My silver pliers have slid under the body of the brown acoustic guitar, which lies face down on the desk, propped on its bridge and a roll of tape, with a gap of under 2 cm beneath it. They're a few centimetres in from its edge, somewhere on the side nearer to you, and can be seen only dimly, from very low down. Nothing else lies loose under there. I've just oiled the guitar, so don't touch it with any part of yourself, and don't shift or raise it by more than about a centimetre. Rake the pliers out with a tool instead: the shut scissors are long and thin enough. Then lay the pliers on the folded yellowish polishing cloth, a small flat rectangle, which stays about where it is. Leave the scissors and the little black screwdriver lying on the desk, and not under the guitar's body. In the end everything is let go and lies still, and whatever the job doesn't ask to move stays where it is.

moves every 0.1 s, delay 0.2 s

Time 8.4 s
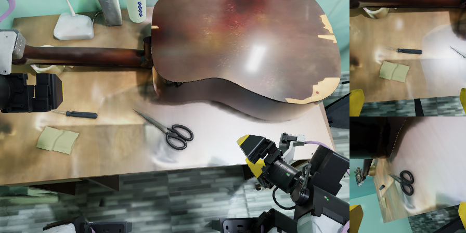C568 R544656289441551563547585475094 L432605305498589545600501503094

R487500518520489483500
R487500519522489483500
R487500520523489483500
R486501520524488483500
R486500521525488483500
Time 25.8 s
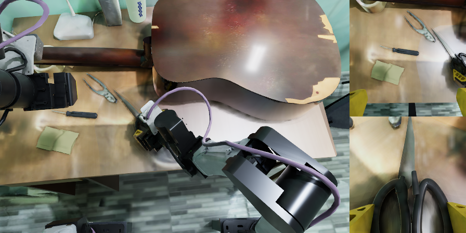C568 R483677314443560556571501571067 L436614309493590543599501513086

R526497484504505501490 L505527524502479500494
R522497487503504501490 L504523520501483501500
R512497496503503501490 L505527521501482501495
R503497504503502501490 L505528523502480501495
R501497505503502501490 L505524518501483501500
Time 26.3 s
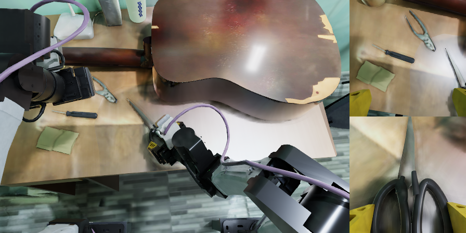C568 R492677306445559558573501568067 L440624316487591540595500530078

R501498504502502501518 L506527520501482501494
R501498504502502500518 L506528521501480501494
R501499504502502500514 L505524517501483501500
R502501502 L506529518500482501495
R501502501 L506531518501481502495
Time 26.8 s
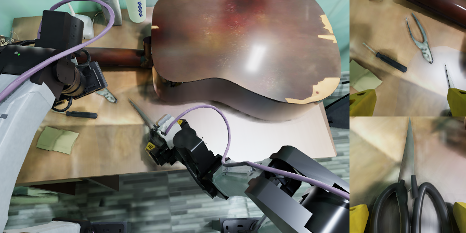C568 R492675307444557561574500567084 L445635324481591536588500547070

R502504499 L505526515501484502500
R502489498 L505528515500484502495
R503474497 L504528515500483502495
R502469497 L503527514500485502500
R507463493499499500505 L505530516501485502500
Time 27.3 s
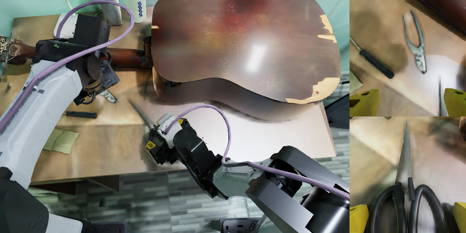C568 R493673307445557561575500567084 L449646330475592531579500562061

R513471488497499498505 L504527517503486502500
R515483485496499496500 L503521515503488503500
R516487485496499496500 L501518512502491503500
R516494485495499495500 L499513509502493503500
R516494485495499495500 L498510508502494503500
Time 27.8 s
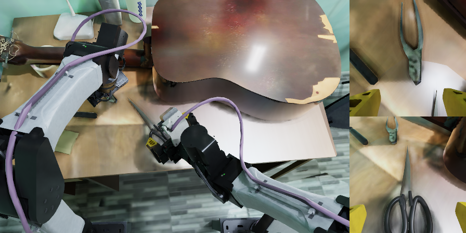C568 R495658305443553563575500567088 L452658334472592526570501572061

R514494486496499496500 L498510506501495503500
R512497488497499496500 L498510504500496503500
R511498490497499497500 L498508503500497503500
R509498491497499497500 L498508502500498503500
R509498492497499498500 L498508501499498504500
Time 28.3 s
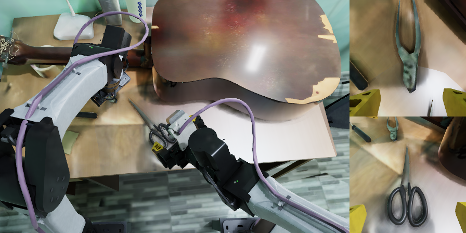C568 R499654301444555563575500567088 L452661337471592527566499575061

R508498492498499498500 L498509500499498504500
R507496492 L497511498498498504500
R506497494 L497509498498498504500
R505500495 L497508497498498504500
R504502497498499498500 L496508496497498504500
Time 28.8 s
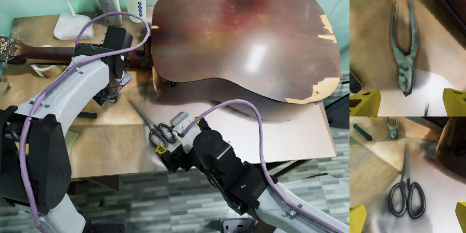C568 R501652299445555562575500567088 L452662338471591528566497575061

R503501497 L497507496497499504500
R502500497 L496506496497499504500
R502499498 L496505496497499504500
R501498499 L497504496498499503500
R500498499 L498502496
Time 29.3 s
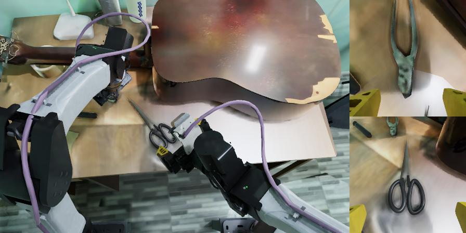C568 R502653298446557561575500566088 L452663338470591527565499576061

R499498500 L499500497
R498497500 L499501498
R498497501 L499501498
R498497501
R499497501
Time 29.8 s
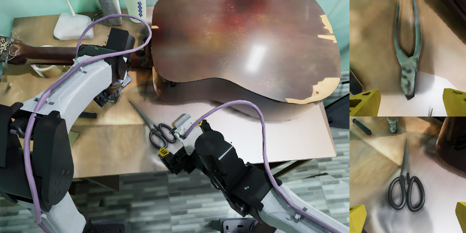C568 R503653298446558561574500567088 L452664338468591527565501576061

R499497501
R499498501
hold
hold
hold
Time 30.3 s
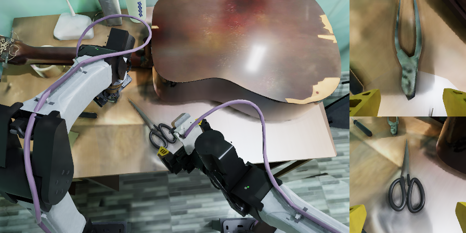C568 R502652298445557561574500567088 L452664337467591526565501576061

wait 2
L497512503
L493524507
L492532510
L492535512500499500500
L493527512
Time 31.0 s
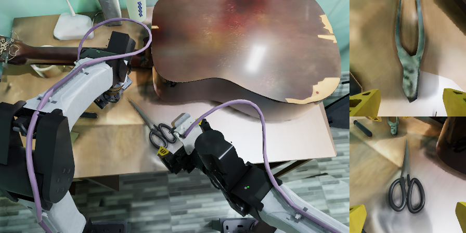C568 R502652298445557561574500567088 L451670337467591525564503576061

L496519511503500499500
L498510509503501499492
L499505507503501499492
L498504505501501499491
L498504503500501500495
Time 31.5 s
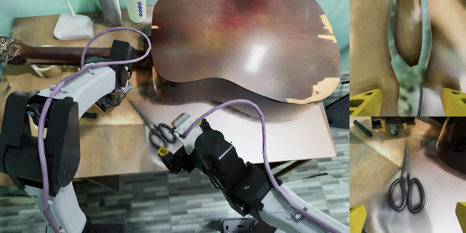C568 R502652298445557561574500567088 L450677339467591525563502577054

L498504502500501500492
L498504502500501500494
L498504501499501500464
L498504500499501500467
L499504499499501499482
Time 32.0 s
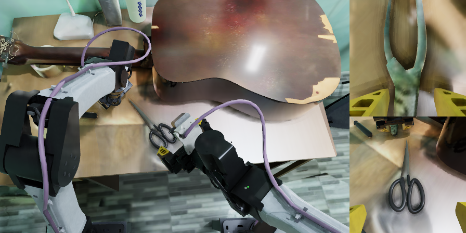C568 R502652298445557561574500567088 L450677340467590527564501577028

L499504498498500499488
L499504498498500499488
L500504498498500499488
L500487492
L500469487
L497464481499498499490
L494458478500496499490
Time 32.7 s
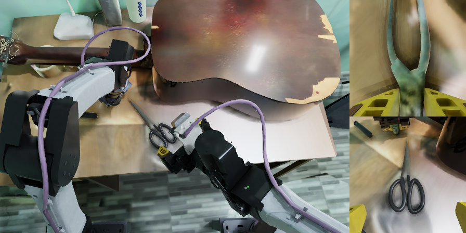C568 R502652298445557561574500567088 L449677340467591526565502576023

L486462476504492499490
L478470470505488499490
L481479476504489499490
L480482476504488500490
L480483477506488500490
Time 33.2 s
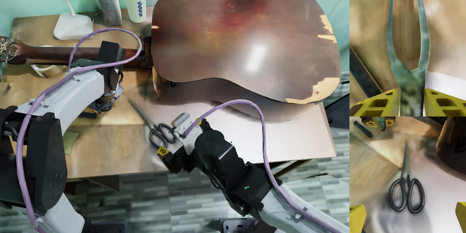C568 R502652298445557561574500567088 L443670327465592518559506581023

L475483471507486500490
L481481482508489500490
L481481485508488501490
L480484482508488501490
L475486475507486502490
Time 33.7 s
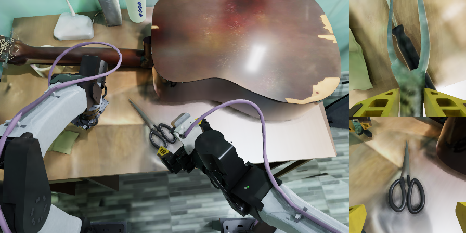C568 R502652298445557561574500567088 L435670317464592514549506587023

L479484481507488502490
L483483488508490502490
L485485490507492502490
L485486488506492502490
L486486491506492503490
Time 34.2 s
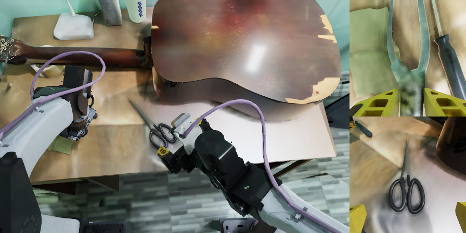C568 R502652298445557561574500567088 L428670307463592510538505593023

L489486494507493503490
L490486495506494503490
L490486496506495503490
L490485498506495503490
L491486497506495503490
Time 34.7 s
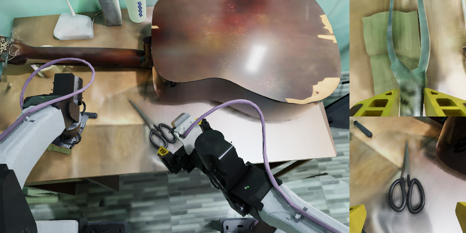C568 R502652298445557561574500567088 L424670303462592507532505595023

L491486497506495503490
L493486499506496503490
L495486501506497503490
L496487503506498503490
L496487503506498503490
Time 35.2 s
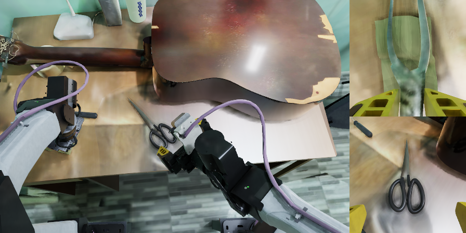C568 R502652298445557561574500567088 L422670301462592507529505596023

L496487504506498503490
L496486504506498503490
L497488504505498503490
L498492503503498502490
L499497502
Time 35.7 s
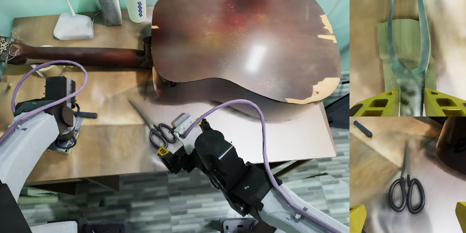C568 R502652298445557561574500567088 L422667301461591510528502596023

L500498502
L500498502
L501498502
L501498502
L501498502
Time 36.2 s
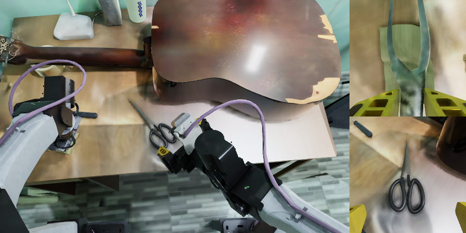C568 R502652298445557561574500567088 L421667301460591510526501596023

L500499502
hold
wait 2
L500510500500497500490
L500519499500494500490
L500524498499494500490
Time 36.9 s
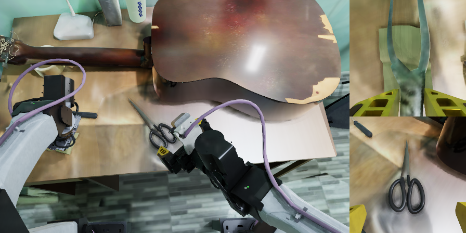C568 R502652298445557561574500567088 L421667302460591510526501597023

L499527496498495500490
L500521494498497500490
L500515495
L500511495
L500510494
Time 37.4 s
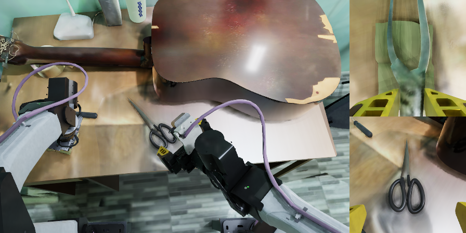C568 R502652298445557561574500567088 L421671302459591509521500598023

L500510493497500500526
L500510492497500500526
L501509493497500500518
L501507495
L501504498
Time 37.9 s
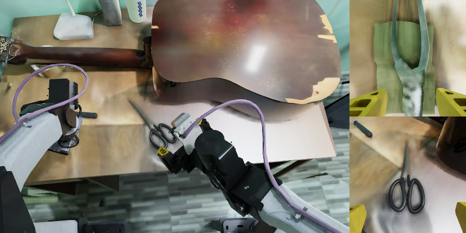C568 R502652298445557561574500567088 L421673301459591508520500598048

L501502499
L502487499500500499507
L502472499500500499507
L509457498500500499515
L515446501502500500512
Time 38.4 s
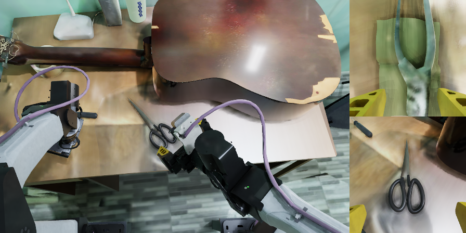C568 R502652298445557561574500567088 L421673300459591506520503598054

L524441496501500500521
L528440489499500500515
L519457486497499500507
L508474486497498500500
L500489486497497500500
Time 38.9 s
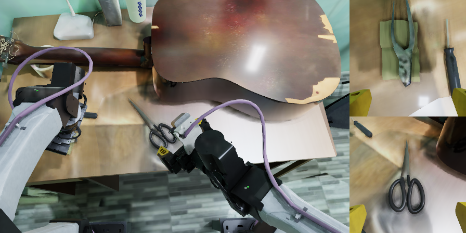C568 R502652298445557561574500567088 L430653303459591512523498597080

L499493491
L499492495
L499492497
L499492499
L499493501
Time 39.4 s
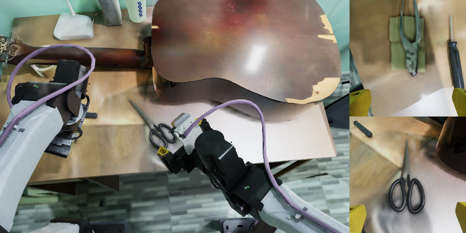C568 R502652298445557561574500567088 L430652299459591507521502598080

L500495502
L500498501
hold
hold
hold
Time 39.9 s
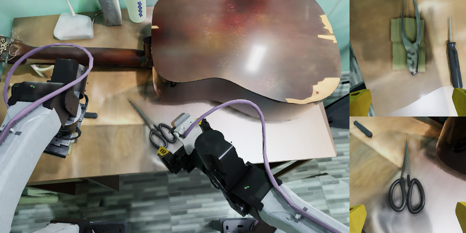C568 R502652298445557561574500567088 L430650299459591508521501598080

hold
hold
hold
hold
hold
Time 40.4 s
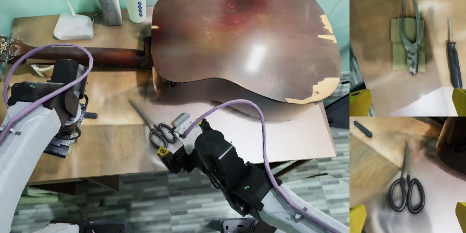C568 R502652298445557561574500567088 L430650299459591508521501598080

hold
hold
hold
hold
hold
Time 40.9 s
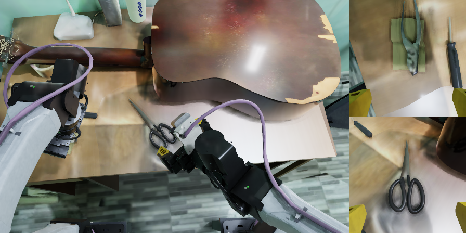C568 R502652298445557561574500567088 L430650299459591508521501598080

done
